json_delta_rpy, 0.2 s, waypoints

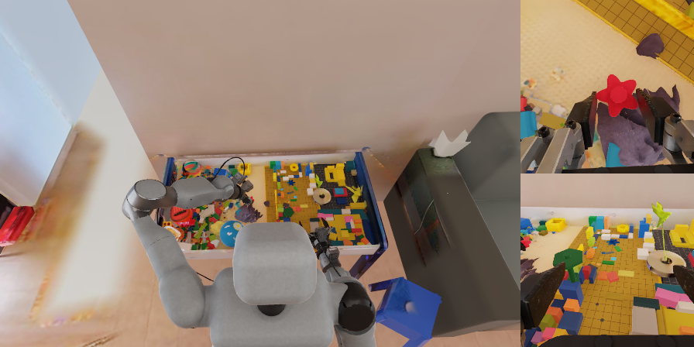R 413 -199 155, 95 16 -27, 16 -99 -2, 100. L 573 75 61, 29 -33 -90, -75 -66 0, 38. Camera -160 21 1337, 57 0 -82, -2 -100 -1

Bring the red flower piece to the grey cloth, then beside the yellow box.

{"left": {"position": {"x": 36.7, "y": -8.5, "z": 1.7}, "rotation": {"roll": 0.0, "pitch": 0.0, "yaw": 6.5}, "grip": 0.22}}
